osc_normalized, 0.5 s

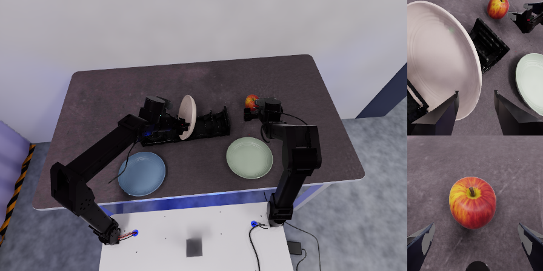R 477 -340 79, 84 1 -54, 2 -100 0, 90. L 357 4 190, 40 -62 -67, -62 -72 31, 40. Camera -161 -45 941, 52 -3 -86, -10 -99 -3

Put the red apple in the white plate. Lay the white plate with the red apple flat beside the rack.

[0.037, 0.000, -0.019, 0.000, 0.000, 0.000, -0.98, 0.024, -0.031, -0.028, -0.014, -0.002, 0.016, 0.13]
